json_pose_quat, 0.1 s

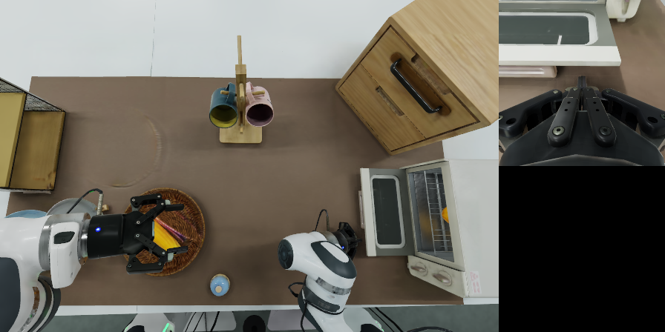R 347 -362 20, -2 -83 -56, -100 2 1, 0. L 431 145 303, 5 -90 -42, -89 -23 38, 87. Camera 486 14 758, 16 -1 -99, -1 -100 1
{"right": {"position": [0.347, -0.362, 0.020], "rotation": [0.337, 0.620, -0.627, 0.329], "gripper": 0.000}, "left": {"position": [0.431, 0.145, 0.303], "rotation": [0.445, 0.724, -0.433, 0.301], "gripper": 0.087}}

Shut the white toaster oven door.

{"right": {"position": [0.344, -0.392, 0.047], "rotation": [0.333, 0.622, -0.630, 0.325]}}
